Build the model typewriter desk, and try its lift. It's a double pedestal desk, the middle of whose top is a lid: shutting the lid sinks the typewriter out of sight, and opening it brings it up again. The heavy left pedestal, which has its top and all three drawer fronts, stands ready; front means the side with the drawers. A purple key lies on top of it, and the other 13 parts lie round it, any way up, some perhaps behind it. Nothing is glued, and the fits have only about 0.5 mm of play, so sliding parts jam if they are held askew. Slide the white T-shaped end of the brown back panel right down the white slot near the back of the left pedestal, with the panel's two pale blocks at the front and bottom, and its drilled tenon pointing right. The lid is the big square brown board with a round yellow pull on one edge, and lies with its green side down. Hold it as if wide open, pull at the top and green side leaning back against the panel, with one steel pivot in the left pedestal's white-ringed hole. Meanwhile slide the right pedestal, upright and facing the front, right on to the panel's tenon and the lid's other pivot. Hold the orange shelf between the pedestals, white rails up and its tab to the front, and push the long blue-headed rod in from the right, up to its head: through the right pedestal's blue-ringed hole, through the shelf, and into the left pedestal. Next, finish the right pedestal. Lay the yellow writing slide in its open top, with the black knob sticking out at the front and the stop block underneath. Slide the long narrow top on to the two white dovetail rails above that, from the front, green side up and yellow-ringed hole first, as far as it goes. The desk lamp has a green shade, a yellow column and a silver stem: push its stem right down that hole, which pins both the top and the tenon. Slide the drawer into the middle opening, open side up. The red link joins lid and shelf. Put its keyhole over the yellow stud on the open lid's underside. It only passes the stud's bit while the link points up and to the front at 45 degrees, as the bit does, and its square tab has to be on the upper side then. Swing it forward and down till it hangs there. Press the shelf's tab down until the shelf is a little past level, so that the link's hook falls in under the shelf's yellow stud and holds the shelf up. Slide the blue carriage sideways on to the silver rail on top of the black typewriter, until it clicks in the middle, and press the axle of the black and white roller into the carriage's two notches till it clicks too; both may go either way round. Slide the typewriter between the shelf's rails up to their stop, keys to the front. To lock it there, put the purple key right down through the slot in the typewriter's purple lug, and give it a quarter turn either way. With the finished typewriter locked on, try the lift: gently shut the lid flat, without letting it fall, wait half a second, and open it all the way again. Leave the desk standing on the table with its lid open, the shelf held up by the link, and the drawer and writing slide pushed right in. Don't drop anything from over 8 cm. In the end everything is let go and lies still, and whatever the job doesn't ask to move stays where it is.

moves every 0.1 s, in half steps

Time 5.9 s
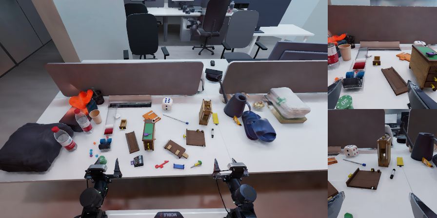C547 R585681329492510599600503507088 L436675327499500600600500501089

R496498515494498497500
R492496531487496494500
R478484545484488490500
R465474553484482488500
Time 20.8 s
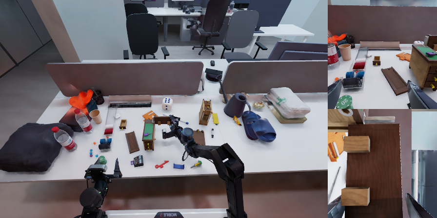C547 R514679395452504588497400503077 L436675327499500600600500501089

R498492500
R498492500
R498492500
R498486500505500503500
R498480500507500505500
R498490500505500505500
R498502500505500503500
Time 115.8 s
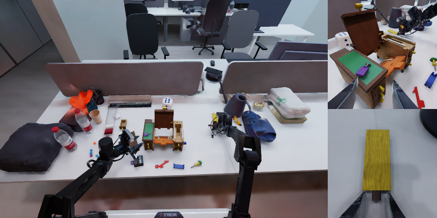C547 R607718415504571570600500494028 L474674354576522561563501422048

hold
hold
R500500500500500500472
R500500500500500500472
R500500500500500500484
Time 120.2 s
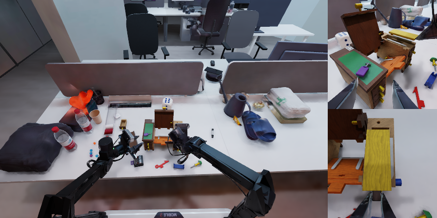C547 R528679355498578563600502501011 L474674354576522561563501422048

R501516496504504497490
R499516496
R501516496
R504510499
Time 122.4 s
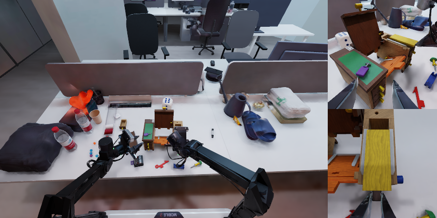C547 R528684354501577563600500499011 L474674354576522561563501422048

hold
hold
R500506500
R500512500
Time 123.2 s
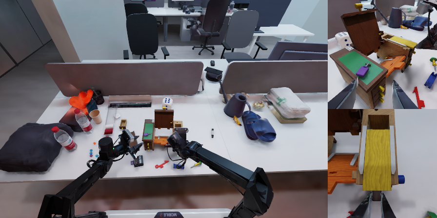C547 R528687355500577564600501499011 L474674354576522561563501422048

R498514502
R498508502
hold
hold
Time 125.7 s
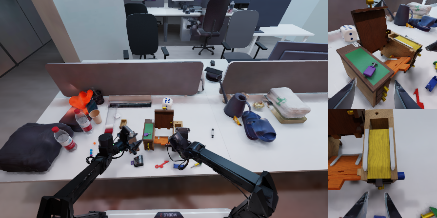C547 R528682352495577564600509496022 L472672358570529565569491428054

R493478479499512538500 L466512535462474499508
R489474481500512542500 L466516535460472499508
R487474482500512544500 L466516535460472499505
R487474480500512544507 L466520535462472499509
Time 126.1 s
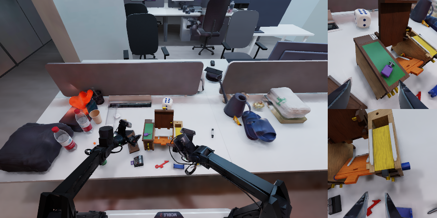C547 R527678348481574565594533489023 L466673365560544567580477444065

R485472480498512545507 L466520535462472499506
R483472480498510543515 L466522533462472501507
R481472478496508543511 L464524533462472503505
R481472478496506545511 L464528531462472503509
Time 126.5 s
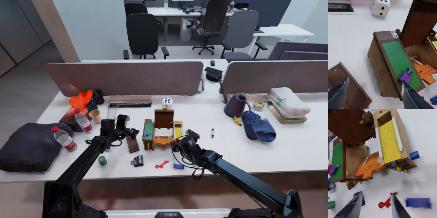C547 R525674343467568565581556483039 L461676373549559565587467464075

R481470478494506545506 L464530529462470505506
R479470479494506545514 L466532529462470505507
R479470479494506543511 L468536529463472507500
R479470477492504544511 L469542524463472507500
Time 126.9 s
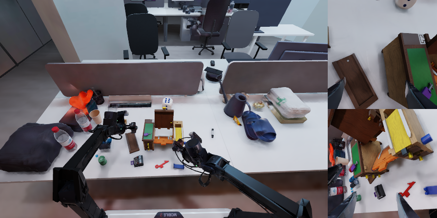C547 R522670339453560564563574477054 L455681380536573558593465486083

R479470477492502544506 L471544522463472509500
R479470477490500546514 L472546520463472511500
R477470477490500544511 L474548518463472513500
R477466477490498544512 L476554513464472515500
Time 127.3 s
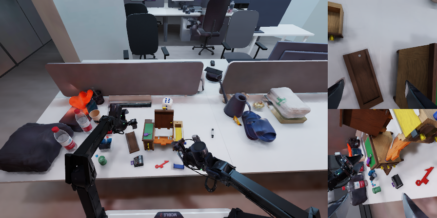C547 R519665335440550562542586471069 L451689386523586546595471508083

R477466477490498544506 L477558509464474515500
R476466475488496544512 L478560505464474517500
R477468477487496540509 L480558501466476519500
R482474484492496529505 L485540496476484515500
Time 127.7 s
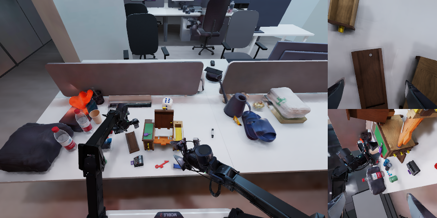C547 R516661331429539558521591465082 L448700388509595530595483526083

R484478484492494527500 L487534494480486515500
R484478484492494527500 L489528495484488514500
R484476484491494525500 L489530493484488512500
R488480489495496519500 L491522491487492510500
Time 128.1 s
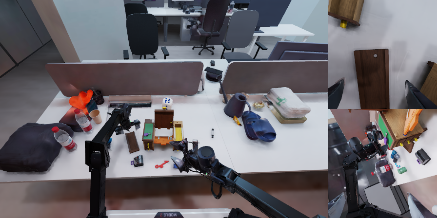C547 R513658328423531555509591461082 L447705389501597522594491533083

R490484489496496517500 L491516493489494510500
R488484489496496517500 L491514493491494509500
R488482487495494519500 L493516491489494510500
R488482487495494519500 L493514493489494510500
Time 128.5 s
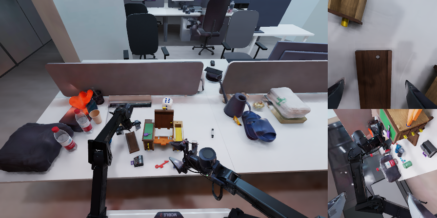C547 R512656327419526553502590457082 L447707389498598519593496536083

R490484489496494517500 L493510493493496507500
R491484491496494517500 L493506491495498505500
R493488493497496510500 L491502491
R495490497499498506500 L491500493
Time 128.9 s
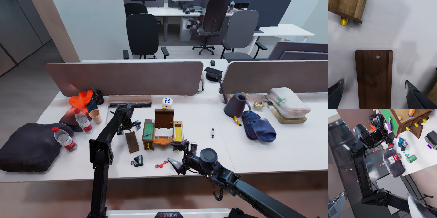C547 R511655325416522550496589455082 L447708389497598517593497536083

R498492498 L491502493
R498494498 L491500493
R498494498 L493502495
R496494499 L495500497
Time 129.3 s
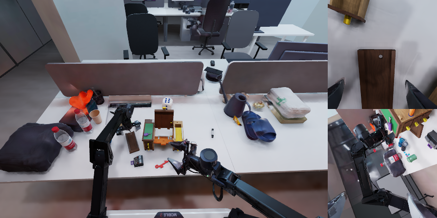C547 R511655325416522550496589455082 L446708388495599516593498537083

R498494500
R498496500
hold
hold
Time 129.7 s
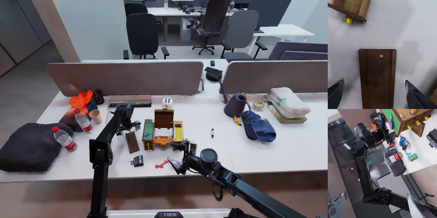C547 R511654325416521550496589455082 L446708388495599516593499537083

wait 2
L500518502
L500532502
L501532504
L501528506
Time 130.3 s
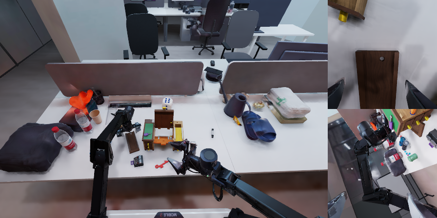C547 R511654325416521550496589455082 L446713388495599515593499537083

L501524506
L501524504
L501520504
L501518504
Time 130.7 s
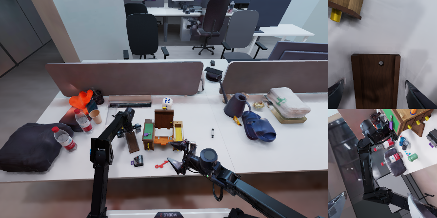C547 R511654325416521550496589455082 L446717388495599515593499537083

L501518504
L499518504
L501516504
L500510502
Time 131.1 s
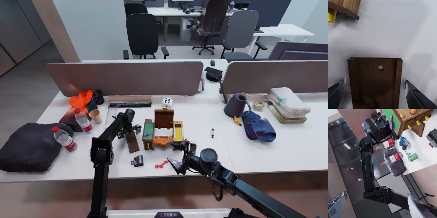C547 R511654325416521550496589455082 L445719389495599516593499537083

L500506502
hold
hold
L500502502502500500468
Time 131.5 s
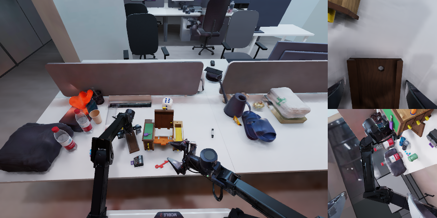C547 R511654325416521550496589455082 L445720389495599516593499537077

L500502502502500500468
L500500500500500500480
L500498500500500500486
L502498500500500500486
L500498500500500500486
L496478499
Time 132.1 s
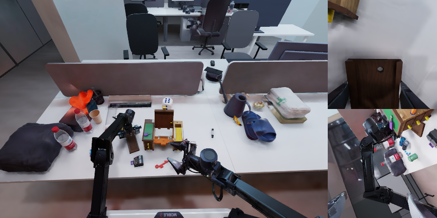C547 R511654325416521550496589455082 L445720389495599516593499537066

L492456499
L481432497502496498490
L475418495503494495490
L479418495510486486490
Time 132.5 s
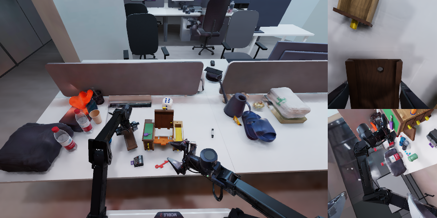C547 R511654325416521550496589455082 L442708389495598518592497540066

L487428494515478478490
L493432493518474471490
L497430496520472471490
L503426495522474469490
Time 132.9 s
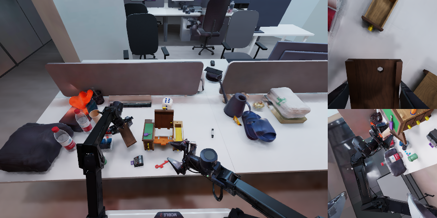C547 R511654325416521550496589455082 L439697388504596526584482552066

L507426495522474469490
L513426490522476467490
L520424487521478465490
L533426479523482461490
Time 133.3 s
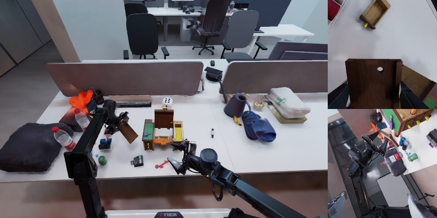C547 R511654325416521550496589455082 L440683384518589541567458561066

L543430476523486461490
L554440470523490459490
L562446469523494459490
L548462481516498472490
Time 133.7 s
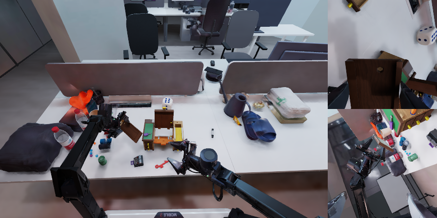C547 R511654325416521550496589455082 L448673378532578553551438560066

L552468483514500470490
L559472474513502466490
L553474477512504470490
L558472478514506470490
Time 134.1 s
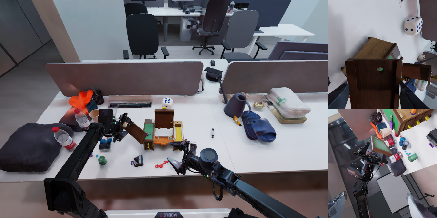C547 R511654325416521550496589455082 L455670373543570557541429557066

L565478473513508466490
L557480476510508470490
L557476476512510468490
L565480471511512466490
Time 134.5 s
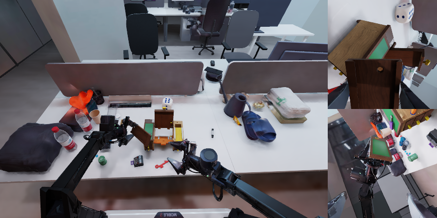C547 R511654325416521550496589455082 L464669368555559559530420552066

L559480474510514470490
L559478476508516469490
L564480469508518467490
L557482472506516473490
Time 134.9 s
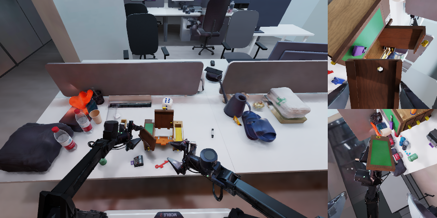C547 R511654325416521550496589455082 L475669363569547556518415549066

L555478472506518473490
L553478473506518473490
L556482468504522473490
L547480473505520477490
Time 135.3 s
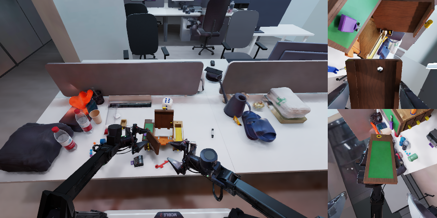C547 R511654325416521550496589455082 L484668358579535550510412547066

L539478478505516481490
L534482481504514483490
L528484484502514486490
L522486487503512490490
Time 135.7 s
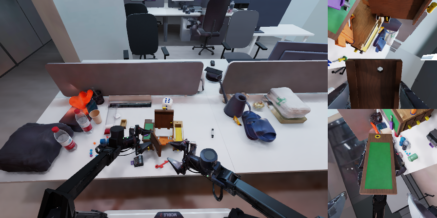C547 R511654325416521550496589455082 L489666355585528544505411545066

L518490487503510492490
L518492487501510492490
L518490487501510492490
L520488487503510492490
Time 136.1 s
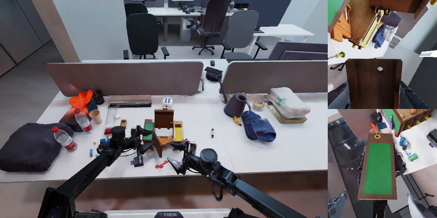C547 R511654325416521550496589455082 L492665353588524541503411546066

L516490488503510492490
L513492492503508494490
L507494495501506496490
L507494495502506498490
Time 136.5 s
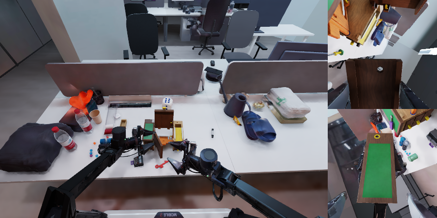C547 R511654325416521550496589455082 L493665352589523540502411546066

L505494495502506498490
L505494495502506498490
L503494495
L502494498
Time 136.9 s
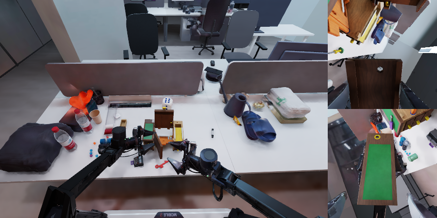C547 R511654325416521550496589455082 L494664352590522538502411546066

L502496500
hold
hold
hold
